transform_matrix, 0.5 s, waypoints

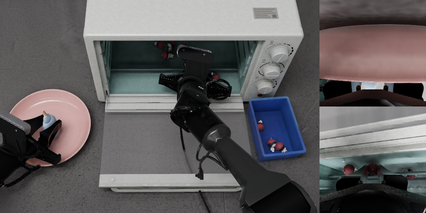R 546 -114 55, 75 -17 -64, 22 98 0, 19. L 422 227 50, 81 -50 -32, 52 85 0, 31. Camera -2 -10 894, 48 -1 -87, -1 -100 1
right matrix: -0.626 0.216 0.749 0.546 0.139 0.976 -0.165 -0.114 -0.767 0.000 -0.642 0.055; gripper: 0.019
left matrix: -0.271 0.525 0.807 0.422 0.163 0.851 -0.499 0.227 -0.949 -0.003 -0.316 0.050; gripper: 0.031

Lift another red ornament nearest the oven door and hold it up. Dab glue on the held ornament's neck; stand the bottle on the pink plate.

right matrix: -0.625 0.207 0.753 0.547 0.139 0.978 -0.154 -0.111 -0.768 0.009 -0.640 0.052; gripper: 0.012
left matrix: -0.241 0.539 0.807 0.424 0.167 0.842 -0.513 0.223 -0.956 0.012 -0.293 0.061; gripper: 0.020
